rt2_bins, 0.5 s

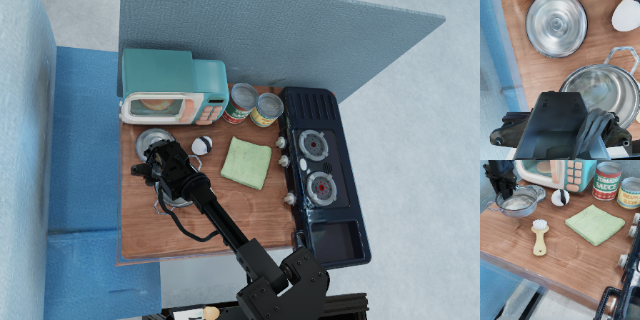R 321 172 64, 1 -1 -100, -13 -99 1, 10. Camera 137 253 752, 30 -34 -89, -7 -94 33

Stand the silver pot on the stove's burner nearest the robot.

0 128 128 128 128 128 128 255
